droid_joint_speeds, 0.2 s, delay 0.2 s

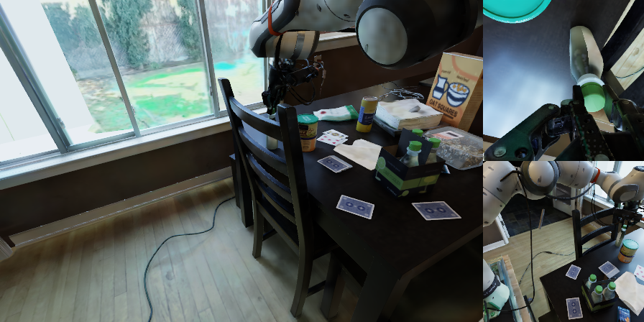R joints 13 56 -31 -63 37 125 -41, 825 -59 162, 24 8 -97, -34 94 -1, 25. Camera 109 399 485, 77 -34 -54, -44 -89 -7

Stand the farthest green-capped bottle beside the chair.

[0.00, 0.00, 0.00, 0.00, 0.00, 0.00, 0.00, 1.00]
